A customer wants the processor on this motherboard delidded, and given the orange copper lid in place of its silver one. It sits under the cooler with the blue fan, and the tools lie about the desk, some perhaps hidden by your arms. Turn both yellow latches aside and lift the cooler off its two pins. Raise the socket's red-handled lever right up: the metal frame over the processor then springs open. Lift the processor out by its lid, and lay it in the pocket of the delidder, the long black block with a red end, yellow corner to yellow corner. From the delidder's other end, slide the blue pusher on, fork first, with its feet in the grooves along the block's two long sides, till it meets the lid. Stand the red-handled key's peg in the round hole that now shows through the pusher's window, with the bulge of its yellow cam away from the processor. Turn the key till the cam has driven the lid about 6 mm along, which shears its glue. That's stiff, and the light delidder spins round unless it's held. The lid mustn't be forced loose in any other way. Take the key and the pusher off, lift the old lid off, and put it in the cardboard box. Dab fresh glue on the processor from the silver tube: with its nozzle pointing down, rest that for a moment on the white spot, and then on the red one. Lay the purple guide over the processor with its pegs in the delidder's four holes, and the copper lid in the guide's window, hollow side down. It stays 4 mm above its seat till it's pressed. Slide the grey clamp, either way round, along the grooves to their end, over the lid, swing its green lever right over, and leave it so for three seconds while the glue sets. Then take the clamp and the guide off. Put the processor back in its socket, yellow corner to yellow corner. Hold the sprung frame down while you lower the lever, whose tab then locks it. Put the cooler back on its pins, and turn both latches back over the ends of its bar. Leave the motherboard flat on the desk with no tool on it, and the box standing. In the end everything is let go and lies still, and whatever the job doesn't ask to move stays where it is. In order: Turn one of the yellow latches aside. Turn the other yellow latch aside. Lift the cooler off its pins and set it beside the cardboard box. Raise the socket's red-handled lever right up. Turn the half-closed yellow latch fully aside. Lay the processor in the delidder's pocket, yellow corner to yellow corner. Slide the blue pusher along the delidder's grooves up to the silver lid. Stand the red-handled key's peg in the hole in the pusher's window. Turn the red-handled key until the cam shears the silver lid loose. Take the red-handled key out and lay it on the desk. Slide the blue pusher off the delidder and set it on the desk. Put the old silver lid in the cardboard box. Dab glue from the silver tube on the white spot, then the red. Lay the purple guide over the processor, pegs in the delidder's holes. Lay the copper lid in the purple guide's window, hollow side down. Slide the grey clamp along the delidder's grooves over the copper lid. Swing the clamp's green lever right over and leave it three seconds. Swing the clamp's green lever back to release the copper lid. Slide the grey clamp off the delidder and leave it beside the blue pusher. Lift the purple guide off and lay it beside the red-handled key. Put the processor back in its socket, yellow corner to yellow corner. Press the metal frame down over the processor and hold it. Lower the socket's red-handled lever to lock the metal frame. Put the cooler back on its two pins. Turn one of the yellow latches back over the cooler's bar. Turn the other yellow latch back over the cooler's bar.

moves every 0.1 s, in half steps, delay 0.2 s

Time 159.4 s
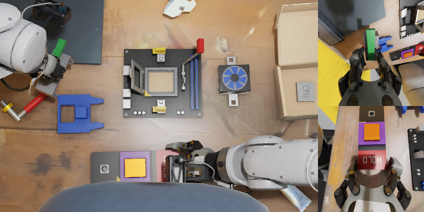C581 R502757254423564497497501600087e597651251 L441723301502600505593500463033e390614259

L524518365497484496490
L524532369498482498490e482534490
L525542371498480498490e490550499
L519558386496480499490
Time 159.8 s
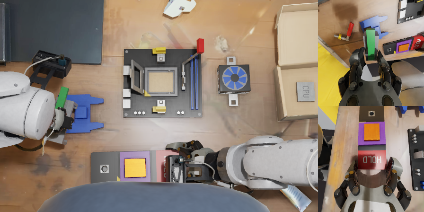C581 R502757254423564497497501600087e597651251 L445726275502600506597500476033e382618254

L518568401495478497490
L512568438496484499490e526548527
L507564465496496501490
L501536492
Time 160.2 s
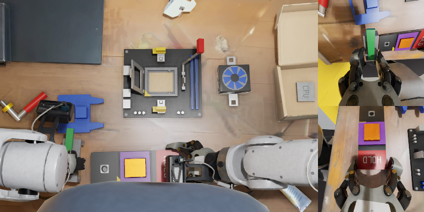C581 R502757254423564497497501600087e597651251 L449738255502600506600499492033e383629255

L501512492
hold
hold
hold
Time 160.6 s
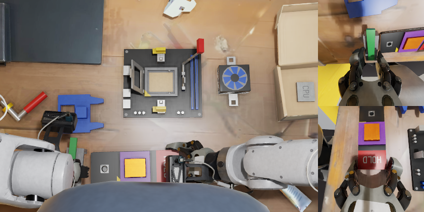C581 R502757254423564497497501600087e597651251 L450744253501600505600499493033e386634258

L510500501
L516502502498498500490
L516502502e530492526
L516500502e534482530
L508498501
L506500497
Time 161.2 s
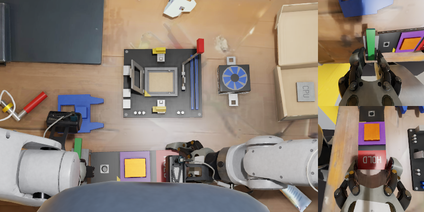C581 R502757254423564497497501600087e597651251 L452745252501600503600499495033e389634261

L506500497e514488510
Le514488510
hold
hold
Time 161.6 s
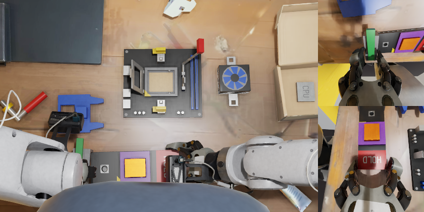C581 R502757254423564497497501600087e597651251 L453745252501600504600499494033e392632263

hold
L506498497500496500490
L510498499500490500490
L516500500500488500490e522496515
L520502499500488500490e533490522
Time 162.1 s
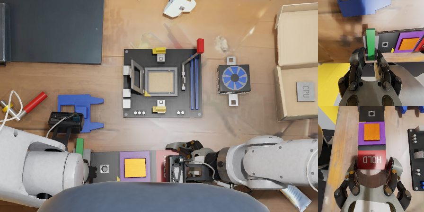C581 R502757254423564497497501600087e597651251 L454744252501600504600500497033e393632264

L512500500
hold
hold
hold
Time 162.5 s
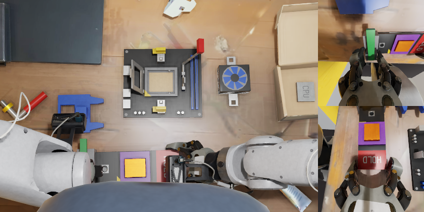C581 R502757254423564497497501600087e597651251 L457744252500600504600500503033e397632267

hold
L520500501
L541500502
L551500503e563494530
L551500503e573484532
L547500504
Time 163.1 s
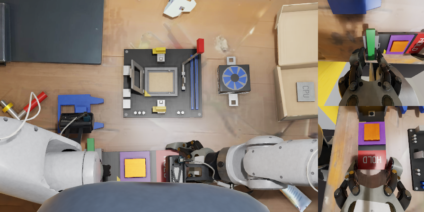C581 R502757254423564497497501600087e597651251 L462744252500600504600499504033e402633269

L549500503
L551500503e569486519
L551500503e577478518
L547500504
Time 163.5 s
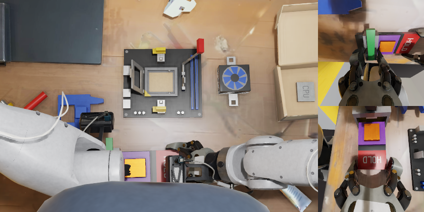C581 R502757254423564497497501600087e597651251 L472744253500600504600499504033e414632273

L549500503
L539500503e551486505
L527500502e547478504
L510500503
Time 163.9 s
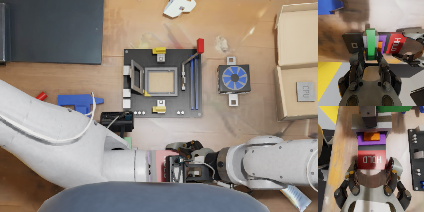C581 R502757254423564497497501600087e597651251 L482744253500600504600499503033e426630276

hold
L502500502500500498514
L502500502500500498513
L500500502500500500511
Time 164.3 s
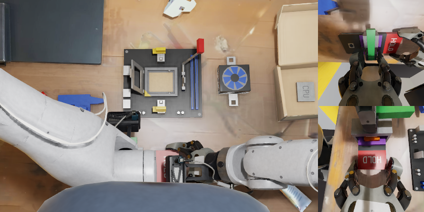C581 R502757254423564497497501600087e597651251 L484744253500600504600500503034e431628276

hold
hold
hold
hold
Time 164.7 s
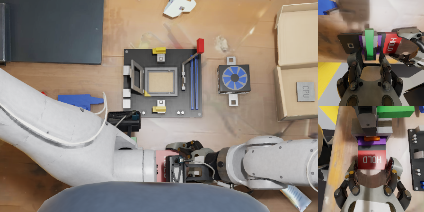C581 R502757254423564497497501600087e597651251 L485744253500600504600499503045e431627276

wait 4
L500474500
L500448500
L501460548510500499500
L497484593516500498500e507450495
L495510594516498500500e522466497
L493526580516500502500
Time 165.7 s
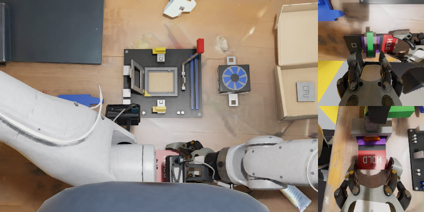C581 R502757254423564497497501600087e597651251 L485738258501600507600499502045e430622276

L495536537506500501492
L497538508500500502492
L500522498498500500493e516510502
L502508498e510498501
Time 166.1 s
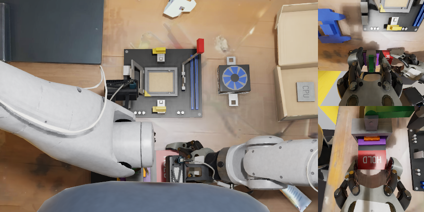C581 R502757254423564497497501600087e597651251 L484743271500599515600500503041e433620276

L500500502502500500484
L500500500502500500484
L500500498500500500484
L500500498500500500485
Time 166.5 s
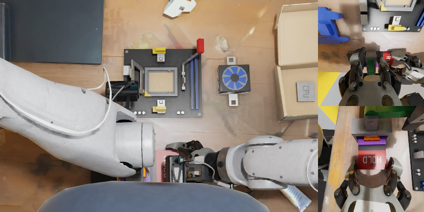C581 R502757254423564497497501600087e597651251 L484745271500599515600500503027e435621276

L500500500500500500487
L500500500500500500489
L500500500500500500493
L500500500500500500493
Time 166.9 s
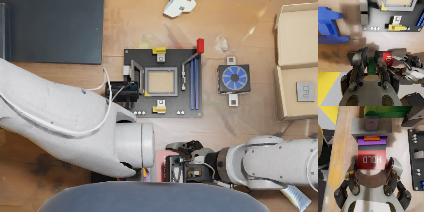C581 R502757254423564497497501600087e597651251 L484745271500599515600500503016e435621276

L500500500500500500493
hold
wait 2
L501478494
L501456490498500498490
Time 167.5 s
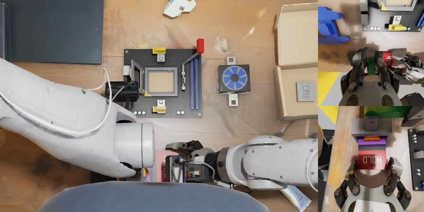C581 R502757254423564497497501600087e597651251 L484745271500599515600500503016e435620276

L503448477494502499490
L504452469494500499490
L505458461492500499490e505456491
L506464455490502499490e509458489
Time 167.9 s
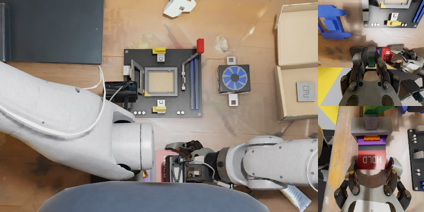C581 R502757254423563497497501600087e597651251 L483737268500599513600500503016e433615275

L505472449490502499490
L504480443488500498490
L504490439488500498490
L503496437486500498490e512496498
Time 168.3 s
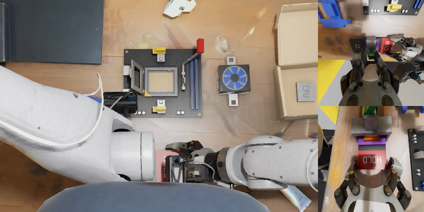C581 R502757254423564497497501600087e597651251 L484731260500600507600500503016e434609273

L503508433484502498490e518504501
L499516434486502500490
L499528434486500500490
L498536440486500502490
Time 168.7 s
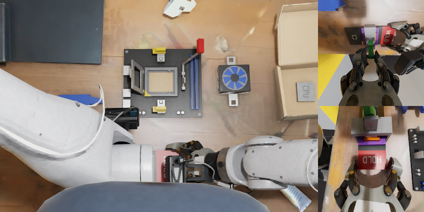C581 R502757254423564497497501600087e597651251 L485730250501600499600499503016e435609273

L497544452488500502490
L499548462492500499490
L501552476
L500556486498500500490
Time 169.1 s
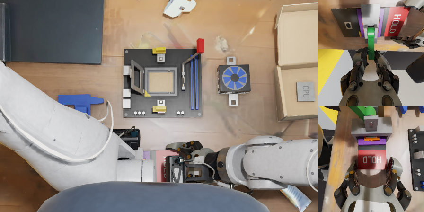C581 R502757254423564497497501600087e597651251 L485737239501600491600500503016e439616275

L501534494
L502512500
hold
hold
